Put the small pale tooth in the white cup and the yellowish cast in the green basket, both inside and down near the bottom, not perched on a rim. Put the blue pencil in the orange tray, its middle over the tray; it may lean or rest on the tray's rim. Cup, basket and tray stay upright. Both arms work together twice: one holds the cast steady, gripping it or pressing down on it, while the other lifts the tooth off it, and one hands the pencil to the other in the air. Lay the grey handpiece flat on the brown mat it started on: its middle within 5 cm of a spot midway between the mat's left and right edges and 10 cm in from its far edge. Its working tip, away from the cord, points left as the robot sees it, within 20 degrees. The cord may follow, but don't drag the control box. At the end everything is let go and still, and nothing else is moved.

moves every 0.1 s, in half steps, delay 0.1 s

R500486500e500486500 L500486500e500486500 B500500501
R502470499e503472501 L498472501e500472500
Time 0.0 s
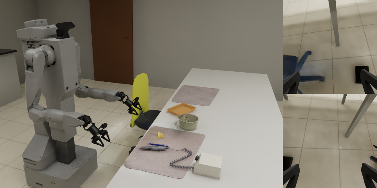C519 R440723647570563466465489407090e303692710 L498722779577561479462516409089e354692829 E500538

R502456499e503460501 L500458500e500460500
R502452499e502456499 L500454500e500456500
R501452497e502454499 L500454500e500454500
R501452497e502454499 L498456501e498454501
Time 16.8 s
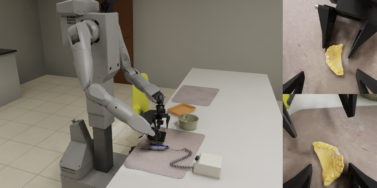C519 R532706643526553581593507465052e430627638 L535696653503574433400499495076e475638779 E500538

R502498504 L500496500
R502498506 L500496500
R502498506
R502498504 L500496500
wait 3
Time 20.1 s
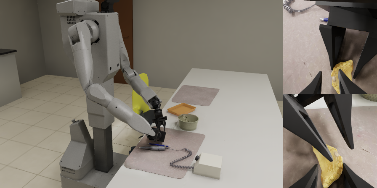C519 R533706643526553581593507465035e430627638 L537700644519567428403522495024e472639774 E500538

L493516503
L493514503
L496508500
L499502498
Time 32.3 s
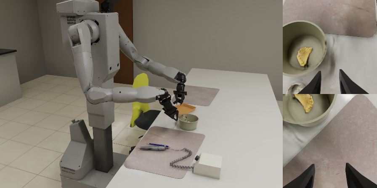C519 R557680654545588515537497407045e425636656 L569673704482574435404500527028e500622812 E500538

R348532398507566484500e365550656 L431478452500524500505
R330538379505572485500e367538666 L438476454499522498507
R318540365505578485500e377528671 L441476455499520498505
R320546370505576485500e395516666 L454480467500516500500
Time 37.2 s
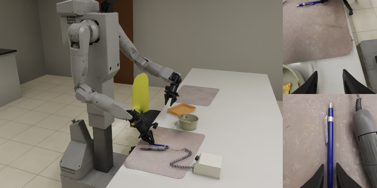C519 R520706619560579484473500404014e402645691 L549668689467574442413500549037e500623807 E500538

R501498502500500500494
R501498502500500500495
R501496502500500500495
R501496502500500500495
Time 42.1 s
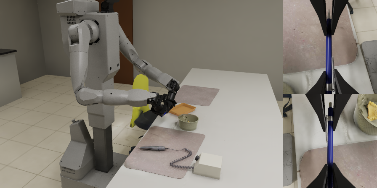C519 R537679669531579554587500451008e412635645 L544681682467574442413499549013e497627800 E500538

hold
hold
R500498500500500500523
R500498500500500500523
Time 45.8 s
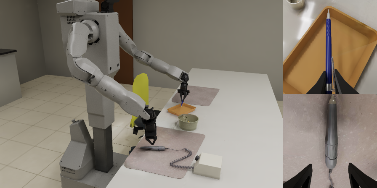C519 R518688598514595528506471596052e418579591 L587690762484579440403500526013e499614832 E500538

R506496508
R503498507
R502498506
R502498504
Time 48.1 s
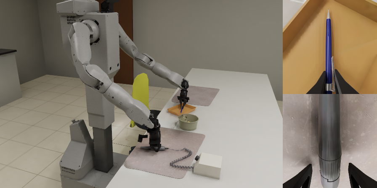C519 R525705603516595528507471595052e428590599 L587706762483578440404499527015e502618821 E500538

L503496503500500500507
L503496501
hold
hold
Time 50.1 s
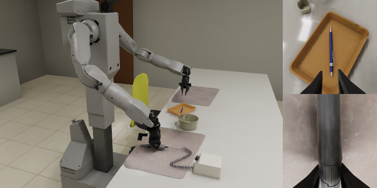C519 R525702605516595527514471595028e426591599 L590678769483578440404501528023e501609838 E500538

R531474487501548497500
R531492492502556499500
R530504499502558499500e504510509
R533502502502558499500e511510511
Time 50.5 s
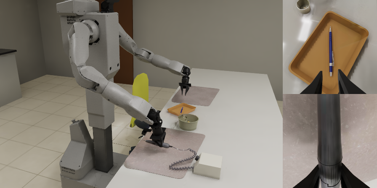C519 R531698599525595517548472583028e424592599 L590678769483578440404500527023e500609838 E500538

R546490496501558497500
R556482494502560495500
R550490495501560497500
R540498499502560499500
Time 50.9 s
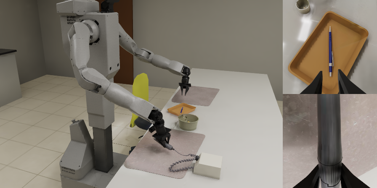C519 R540697598531595505578471555028e426596603 L590678769483578440404500527023e500610838 E500538

R540500497502560499500
R542498496502560499500
R545494494499560498500
R549490497501560497500
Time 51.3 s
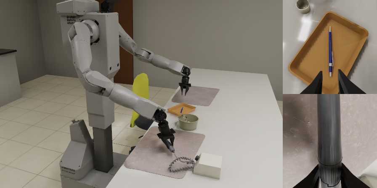C519 R546699596529595491595473516028e432601609 L590678769483578440404500527023e500610838 E500538

R545494499501558497500
R542498498501554497500
R535508501500542500500
R529514501500532500500
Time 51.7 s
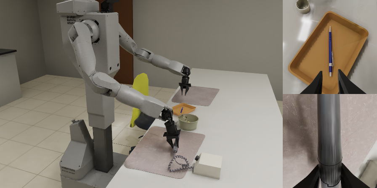C519 R553699594524595480593471478028e440606617 L590678769483578440404500527023e500610838 E500538

R520520502501518497500
R514520503501508497500
R506520500
R503516497
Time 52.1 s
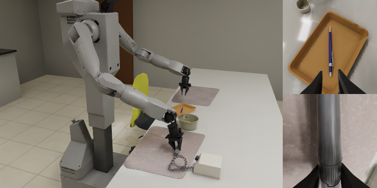C519 R556705595522595478590472468028e446608623 L590678769483578440404500527023e500610838 E500538

R506504498
R506498498
R502496499
R502496499
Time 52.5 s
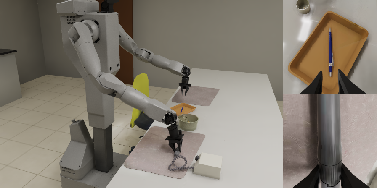C519 R556706594522595477590472467028e448609625 L590678769483578440404500527023e500610838 E500538

R502494499
R501494497
R501496497
R502496499
R502496499
R500496500
R500496500
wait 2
R502496499500500500516
R502496499500500500516
R500496500500500500511
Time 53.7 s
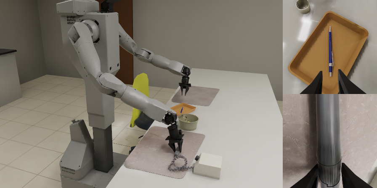C519 R557706594522595477590471467037e448609625 L590678769483578440404500527023e500610838 E500538

hold
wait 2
R489466505
R479434507
R467414492
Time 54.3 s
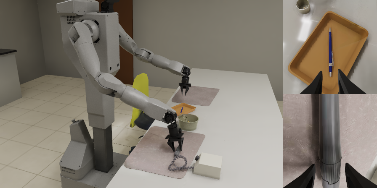C519 R556703597522595478590471467043e445608622 L590678769483578440404500527023e500610838 E500538

R456410473
R445414462
R442418463
R454438471
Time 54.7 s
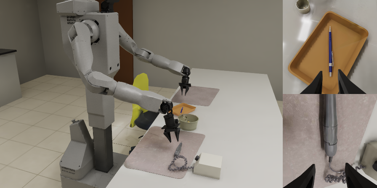C519 R549686593523595478590471467043e433602610 L590678769483578440404500527023e500610838 E500538

R468456481
R484480492
R492494501
R497500503
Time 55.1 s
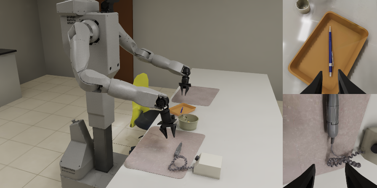C519 R544678589523595477590470467043e426598604 L590678769483578440404500527023e500610838 E500538

R497502503
hold
hold
hold
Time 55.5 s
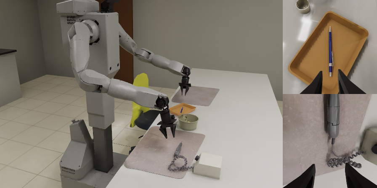C519 R543678589523595477590470467043e426598604 L590678769483578440404500527023e500610838 E500538

hold
hold
hold
hold
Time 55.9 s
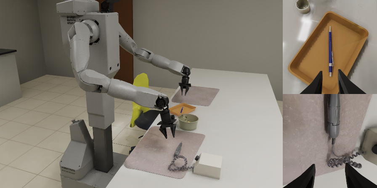C519 R543678589523595477590471467043e426598604 L590678769483578440404500527023e500610838 E500538

hold
hold
hold
hold
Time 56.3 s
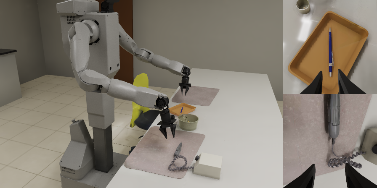C519 R543678589523595477590471467043e426598604 L590678769483578440404500527023e500610838 E500538

done
